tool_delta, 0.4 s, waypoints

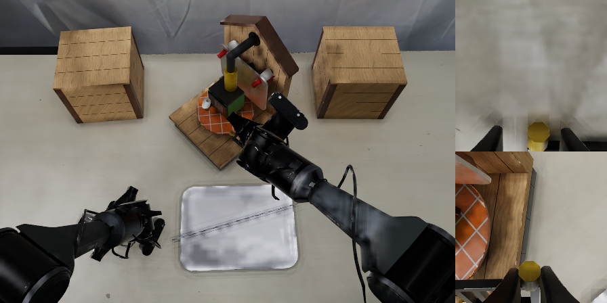R 69 691 372, 10 83 55, 75 29 -59, 11. L -275 835 236, -50 84 22, -38 1 -92, 31. Camera 852, -1 89 45, 100 1 0

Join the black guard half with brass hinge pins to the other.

R479461510504523464489 L501503503498500500501
